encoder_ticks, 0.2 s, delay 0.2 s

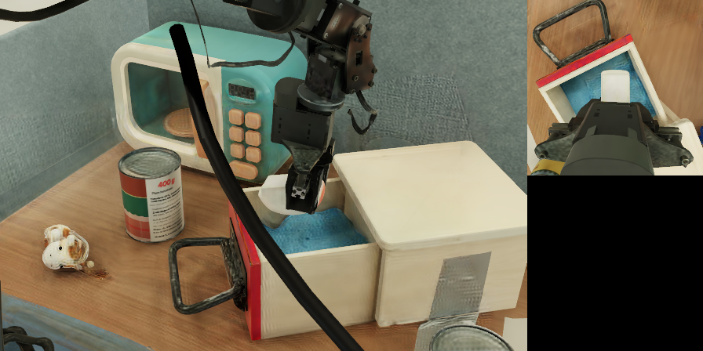R joints -13 10 14 10 67 -122, 311 -46 107, -1 11 -99, 96 27 2, 27. Camera -130 -258 418, 74 43 -52, 50 -86 0
1905,2160,2209,2161,2807,655,27

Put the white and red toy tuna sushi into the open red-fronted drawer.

1896,2180,2249,2156,2741,630,0
